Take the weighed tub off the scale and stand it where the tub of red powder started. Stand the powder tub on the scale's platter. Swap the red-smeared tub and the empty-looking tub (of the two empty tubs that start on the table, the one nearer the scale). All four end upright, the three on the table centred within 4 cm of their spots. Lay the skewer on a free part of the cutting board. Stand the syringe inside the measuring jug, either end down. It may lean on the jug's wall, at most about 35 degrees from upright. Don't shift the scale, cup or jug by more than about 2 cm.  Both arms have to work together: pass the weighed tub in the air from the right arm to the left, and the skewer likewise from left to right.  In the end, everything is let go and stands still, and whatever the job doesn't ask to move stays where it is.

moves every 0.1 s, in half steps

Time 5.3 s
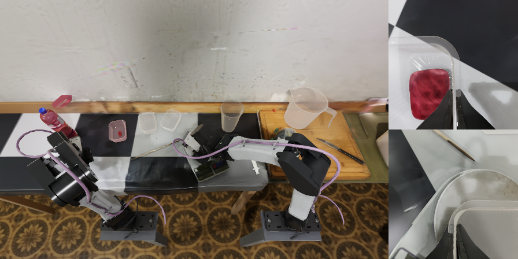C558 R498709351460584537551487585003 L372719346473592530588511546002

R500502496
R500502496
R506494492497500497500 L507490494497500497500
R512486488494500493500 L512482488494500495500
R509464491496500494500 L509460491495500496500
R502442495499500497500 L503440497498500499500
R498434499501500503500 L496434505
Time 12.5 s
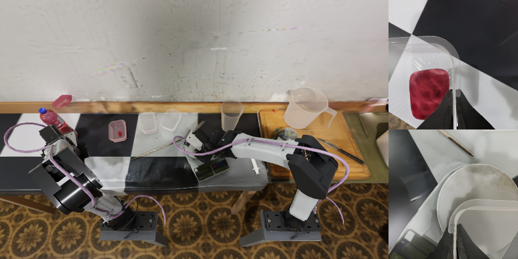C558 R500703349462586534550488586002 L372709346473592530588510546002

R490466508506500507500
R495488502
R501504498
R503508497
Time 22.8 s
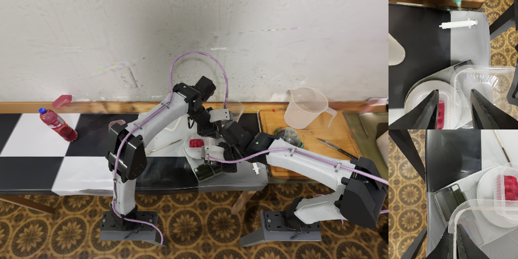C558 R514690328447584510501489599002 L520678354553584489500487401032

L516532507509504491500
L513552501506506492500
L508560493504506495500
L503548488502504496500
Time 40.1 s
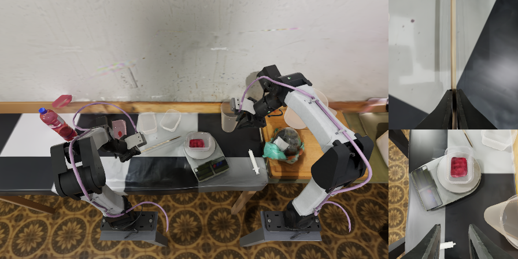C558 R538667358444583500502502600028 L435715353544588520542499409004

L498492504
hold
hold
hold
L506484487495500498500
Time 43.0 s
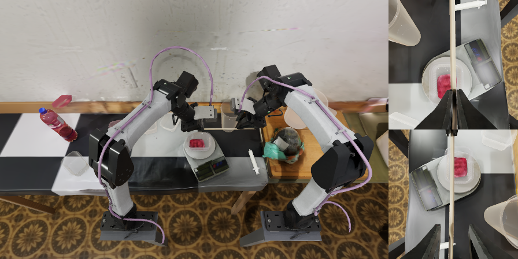C558 R538667358444583500502502600028 L506674357549587499498499400004

L501510507
L502504505
L501504503
L502504501
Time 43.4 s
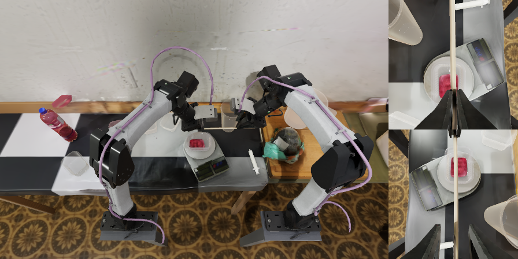C558 R538667358444583500502502600028 L506674358549587500500500400004

L500504500
L499504497
L499506497
L499504497
hold
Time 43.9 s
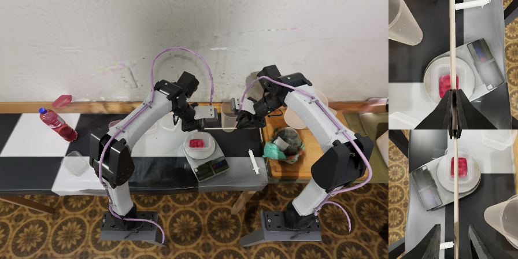C558 R538667358444583500502502600027 L506675358548587500499500400004

hold
hold
R498512508504500500500
R496524514506500501500
R498538510
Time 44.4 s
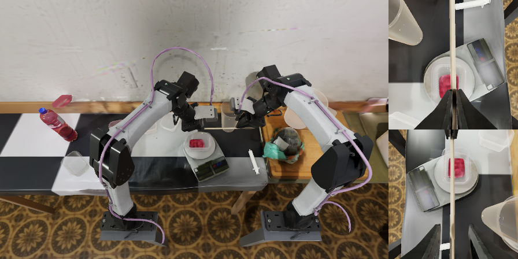C558 R537669359443582501502500600027 L506675358548587500499500400004

R501546503501500498500
R502542496498500499500
R502534495498498499500
R502524495
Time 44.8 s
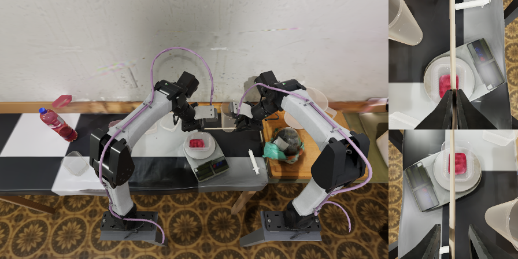C558 R537675359444583500502501600027 L506675358548587500499500400004

R502514495
R502508495500500500495
R502508495498500499495
R503508493498500499491
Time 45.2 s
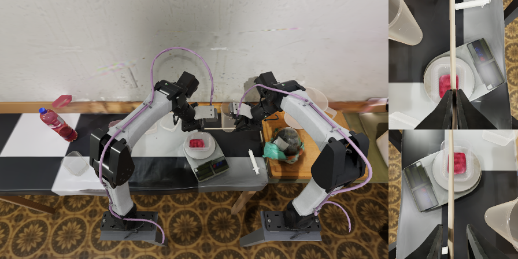C558 R537676359443582501502501600022 L506675358548587500499500400004

R503506493498498499491
R503506493498500499491
R502500495500500500493
R502500496500500500494
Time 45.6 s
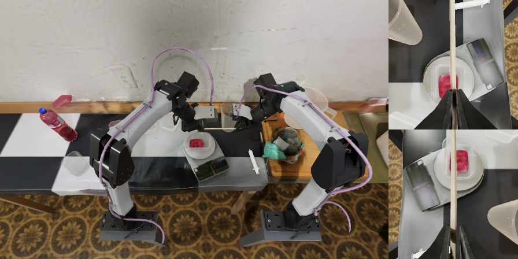C558 R538677358444583499502502600008 L506675358548588500500500400004

R501496498503500499495
R500494500503500499495
R500494500
R500494500
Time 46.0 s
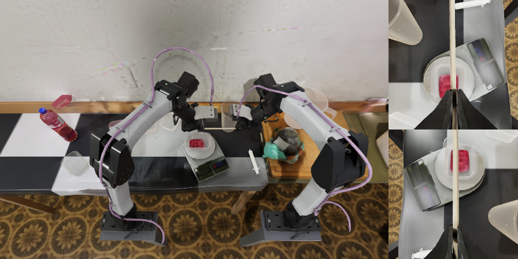C558 R538677358444583499501502600004 L506675358548588500500500400004

R500494500
R500494500502500501506
R499496502
R499496502
R499496502
R499496502
R497496501
R497496501
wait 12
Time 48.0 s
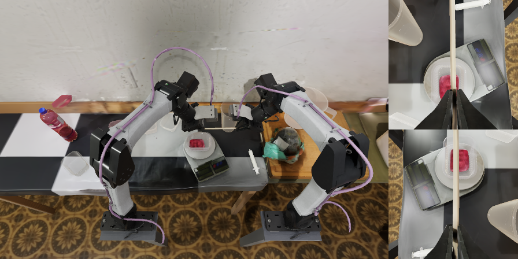C558 R538677358444583499501502600004 L506675358549587500499500400004

L500500500500500500523
L500500500500500500523
L499500502500500500515
R502506496 L502498505
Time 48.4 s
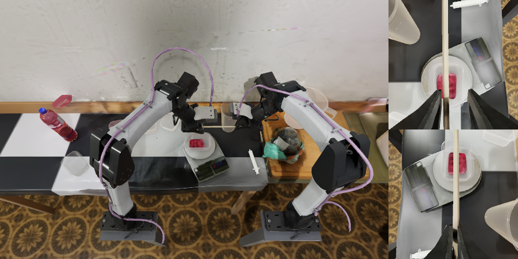C558 R537675359443582501502500600004 L506675357548588498499499400027

R504510495 L502498505
R504510495 L502498505
R504510495 L498488499499500502500
R504508495 L493476490496500505500
R504510495 L497456497497500503500
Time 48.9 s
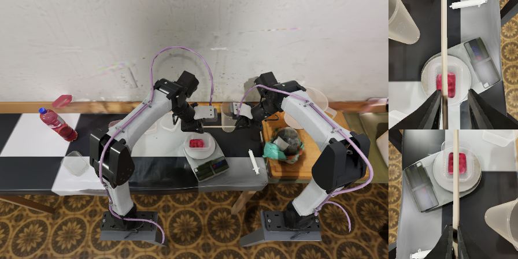C558 R537675359443582501502500600004 L505673357548588498499498400027

R504508495 L501446503500500500500
R519510487499502497500 L502458505
R536510479501504498500 L501472503500500500500
R567510460501510498500 L498492499
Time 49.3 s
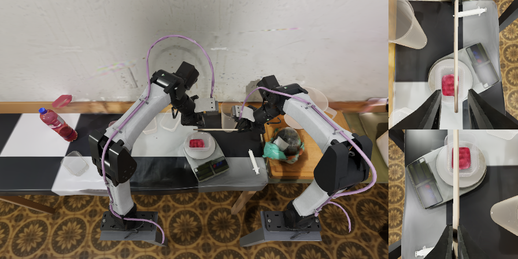C558 R541678356444583500504503600004 L506665358549587500499501400027

R590506449504512500500
R614508433504516500500 L515506511498482499500
R629510425504518500500 L531510523497464497500
R636514424503520499500 L550526521494446495500
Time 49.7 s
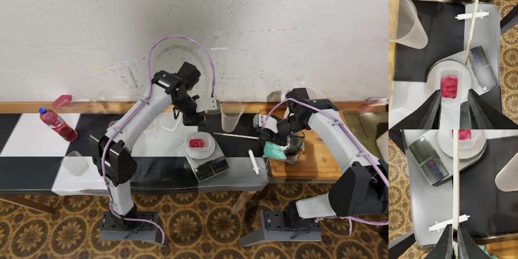C558 R558679348445583508516501599004 L507665358549587502504499400027

R638518425502518501500 L559538511490434493500
R640520434502520501500 L567548502487424494500
R640522439500520500500 L573540498488416492500
R642520449499524502500 L578534498490408489505
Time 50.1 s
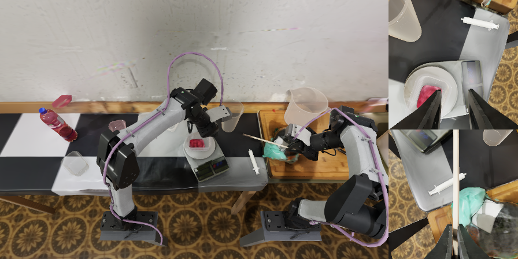C558 R588681338450583524540498592004 L519678354545589507537488408028

R645518456498526504500 L578536498490404489505
R649522472496528505500 L576540497489400491500
R653518488496528505500 L577544500489398491500
R657514508497526501500 L575562499485396493500
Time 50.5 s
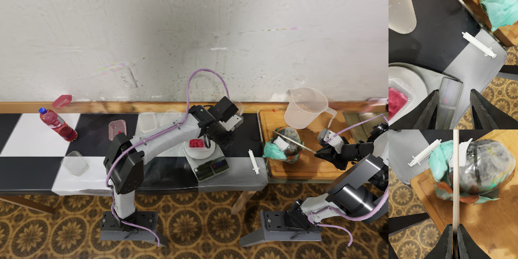C558 R615685334455582535560499580004 L532684348543589518570480431031

R660516520498526499500 L572582498481394498500
R665532529500524496500 L570584497480392500505
R671548534502524492500 L574572497485392500505
R630578524501518494500 L583560496488398497500
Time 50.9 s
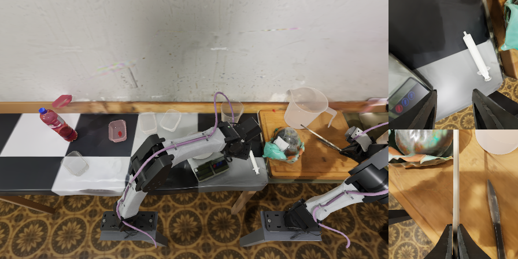C558 R642690339463582543572496570004 L545699343531592522593476471036

R586602515498512499500 L585560493490404498500
R535602505497506503500 L581564495494422495500
R510598502496504505500 L573570498497436497500
R496582505496504505500 L536564503499454502500
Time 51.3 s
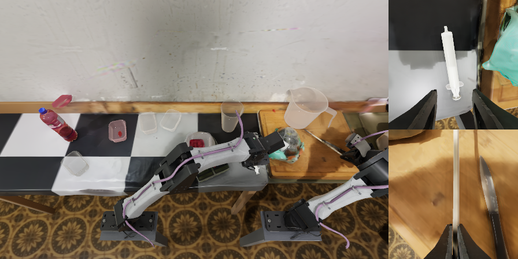C558 R648702340464582544574496567004 L560708340527593526596472502036

R491570509496504505500 L511554509502468505500
R486560511495502506500 L488534512504478506500
R480554511494500508500 L489514515506486505500
R481540509494498508500 L490508517506490505500
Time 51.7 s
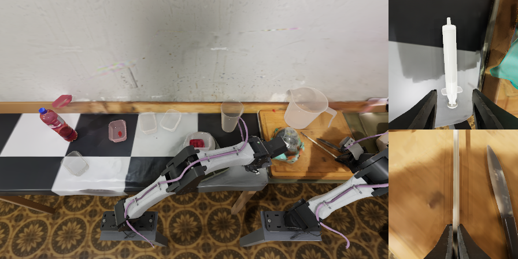C558 R647710340464583544575497566004 L563714339524594526595472513036

R484530506494498508500 L491508516506492505500
R489520504494500508523 L491508516506494505500
R488518501494500508523 L491508516506494505500
R488518501494500508514 L493508515506494505500
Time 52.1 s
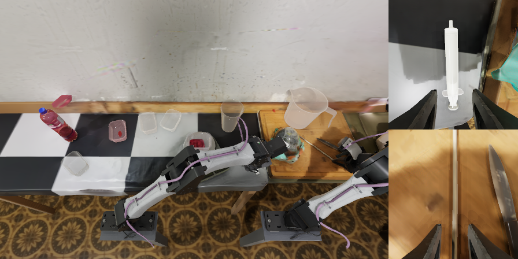C558 R647711341464583544575497567026 L562714340523593528595473514036

R488518501494500508500 L496506509505496504500
R489516499495500506500 L498504505
R494508499
R496502498
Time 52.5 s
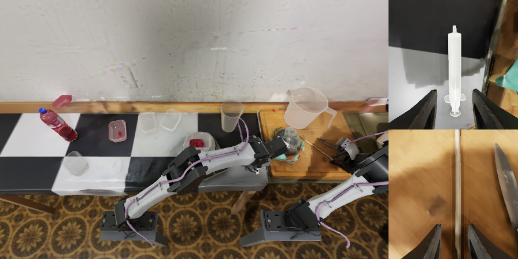C558 R646713341462582542575500567026 L562715341520593530595474515036

hold
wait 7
L510508498501502498500
L518516499
L520524500502502496500
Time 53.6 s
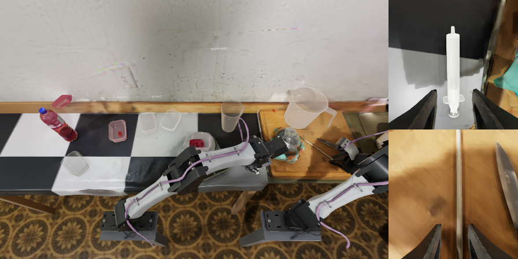C558 R645714341462582542575501566026 L563716341521593530595474515036

L516530499
L508532497
L504534495
L496540494498500504500
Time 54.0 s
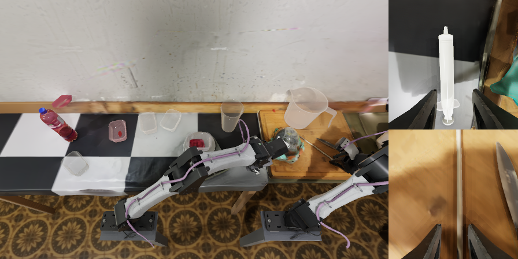C558 R645714341462582542575501566026 L564717342523592531595472515036

L493546492
L493538492498500505495
L493530492498502504495
L497522492499502502491
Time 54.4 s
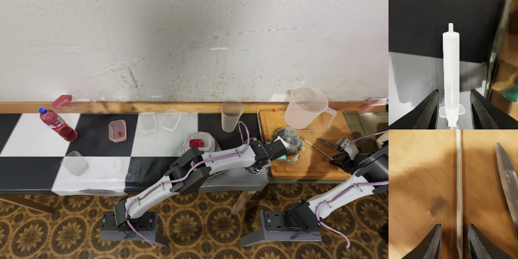C558 R645714341462582542575501566026 L564721342522593530595473515030

L497520492499502502491
L498514495499502502491
L499514493499502502491
L496512494499502502491
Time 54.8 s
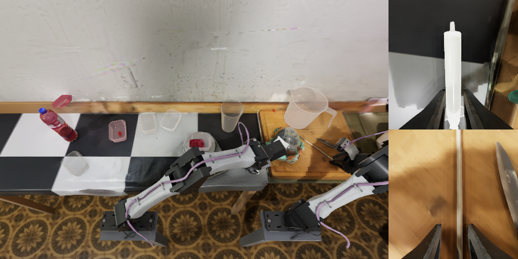C558 R645714341462582542575501566026 L564722341522593530595473515017

L496510494499500502492
L498508495499500502493
L496508494497500503495
L495508496497500503495
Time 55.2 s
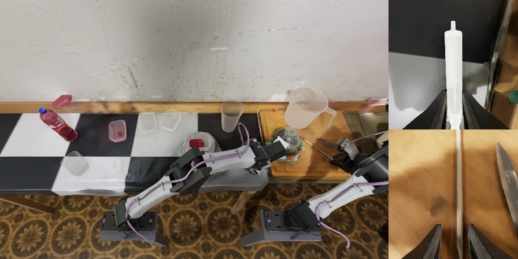C558 R645714341462582542575501566026 L564722341522593531595472515015

L488498492498500505506
L483488490496500509500
L486470492497500507500
L492450494497500503500
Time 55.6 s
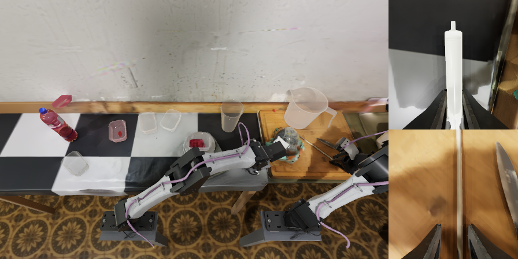C558 R645714341462582542575501566026 L562722340519594530596476515015

L503444499
L513440506501500494500
L515450507502500492500
L506468505
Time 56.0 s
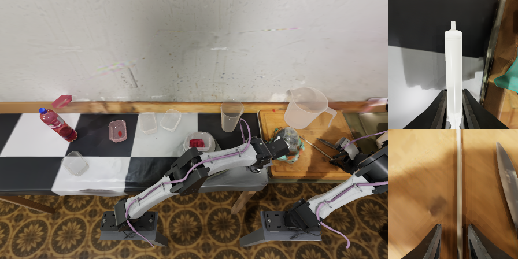C558 R645714341462582542575501566026 L563716340520593529596475515015

L503478503
L505478504
L505478504
L505478504
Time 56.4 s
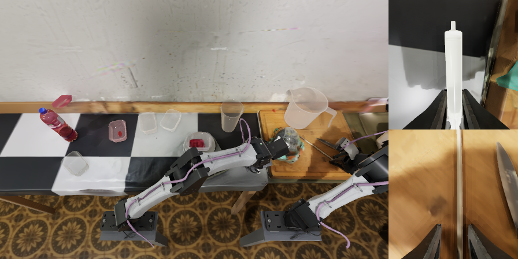C558 R645714341462582542575501566026 L563717340519594529596476515015

L506478505
L506478505
L506478505
L505484504
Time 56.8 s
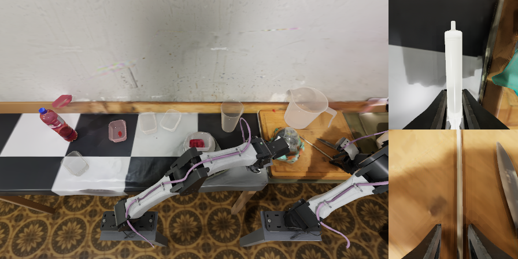C558 R645714341462582542575501566026 L563716340520594529596475515015

L503486503
L504488502
L502488501
L502490501
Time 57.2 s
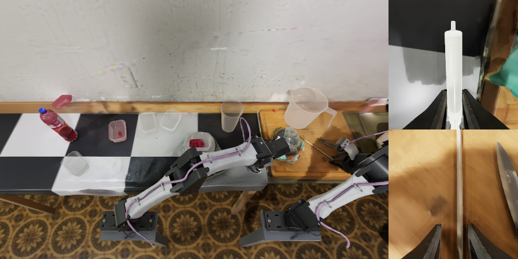C558 R645714341462582542575501566026 L564715340521593529596474515015

L500492500
L500492500
L500492500
L500494500
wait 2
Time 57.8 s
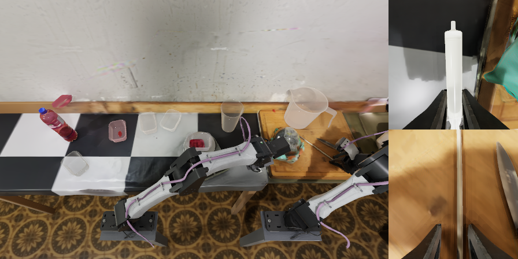C558 R645714341462582542575501566026 L564713340521593529595473514015

L498504499
L498506499
L498506499
L498506499
L497506501
L499504502
hold
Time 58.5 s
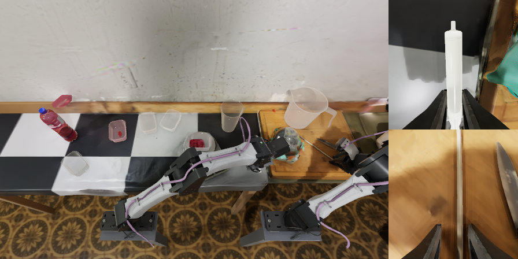C558 R645714341462582542575501566026 L564714340521593529595474515015

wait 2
R490480493497502507500 L517474506505508494500
R480460486492504514500 L533448511509514484500
R474426495489510515500 L534420518518528475500
R477398507488518512500 L532394521522538466500
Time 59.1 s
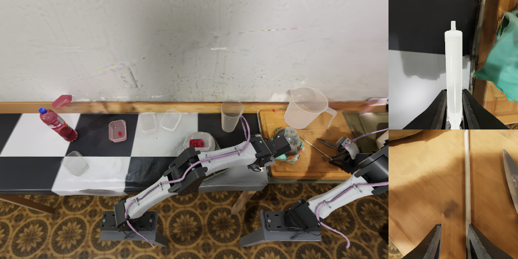C558 R642709340458582539576508565026 L565710340527591530595470507015

R442394522482520516500 L517384521530552459500
R401402529474522523500 L512386527535562452500
R362422532467524533500 L498402532541574448500
R352432531463526538500 L497412531545582446500
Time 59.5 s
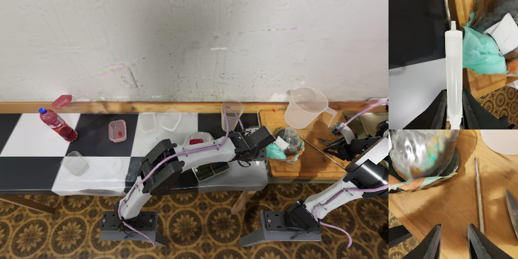C558 R627693346454582533578519560026 L560696342551581530586454477015

R348440529461530542505 L489422528549588441500
R349442532460534543505 L486420522552592438500
R349440537460534543500 L478422523552590438500
R350438539461534542500 L475422526552586438500
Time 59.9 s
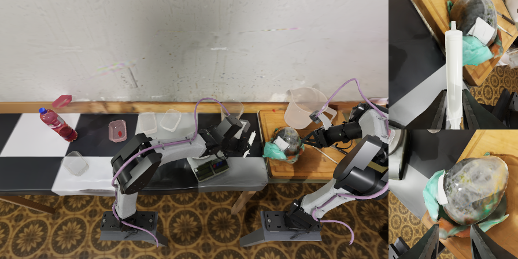C558 R606686350445580523577539551031 L551692347573565520563445446015

R351434542464534541500 L478428529547574445500
R355428548466534540500 L479436528541562453500
R360424552473530536500 L490446517533548462500
R363424554475526535500 L496460509526536472500
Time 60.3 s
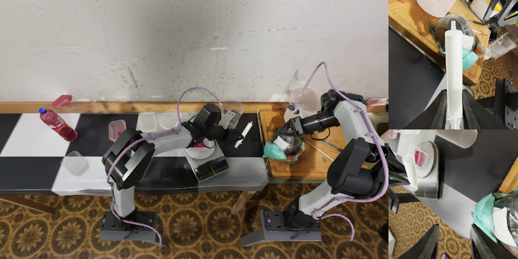C558 R578677355433573512572561533031 L544684355589545507533446423015

R383434550482520529505 L503476497517526482500
R400440546487516525505 L506488492512518488500
R431452541493514519500 L507494494509514491500
R450462537498510514500 L505498498506510492500
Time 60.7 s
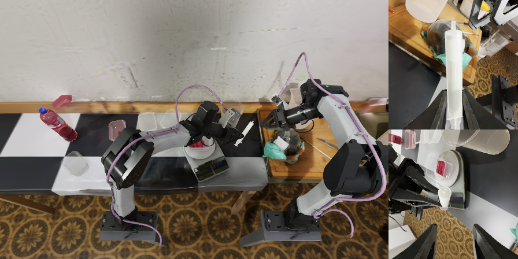C558 R562671357427568508568570523035 L544682354591541503525448418015

R473476534503508512500 L504498500505508494500
R486482531507506510500 L504500502505506494500
R493484530507504508500 L504504502504504495500
R496486529508502506500 L504508502
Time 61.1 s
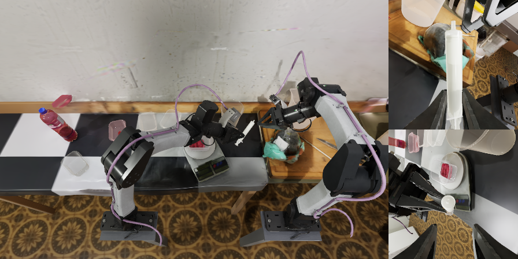C558 R560670358426567508567572520035 L545680354593538501522450416015

R496486527511502505500 L502510501
R495488526511502505500 L501512503
R496492523508502506500 L499510502
R496494518505500502500 L500508500
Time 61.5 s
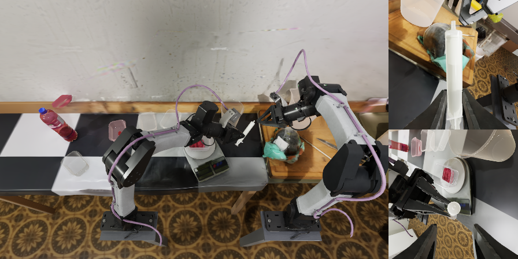C558 R560668360425565511566572521035 L545681354593537501521450416015

R499498513
R499502506
hold
R500502496
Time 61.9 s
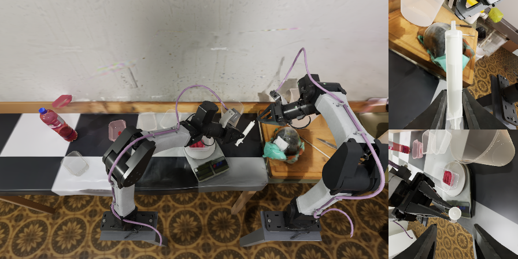C558 R560668362424564512565572523035 L545682354593537501521450416015

R500502496
R500502496
R500502496
R502502496
R502502496
hold
R502502496
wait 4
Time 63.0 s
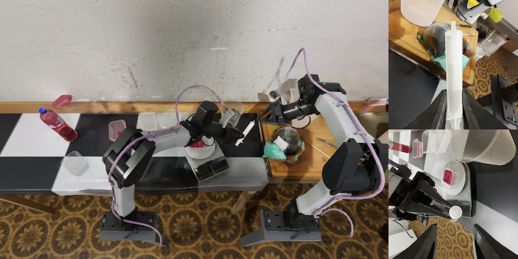C558 R559668362424564511565573522035 L545682354593537501521450416015

hold
R491510505503502499500
R482520511505504498500
R472528509505504498500
R467524509507504499500
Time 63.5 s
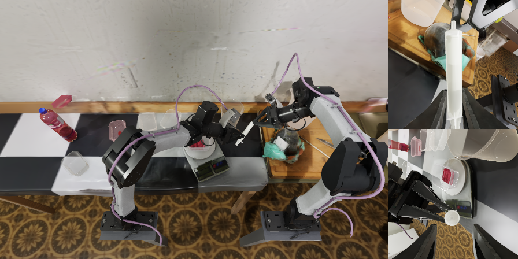C558 R556673361424564509565573520035 L545682355593538501522450416015

R473514507510502498500
R475510506508502497500
R486502507508502497500
R495498506508502497500
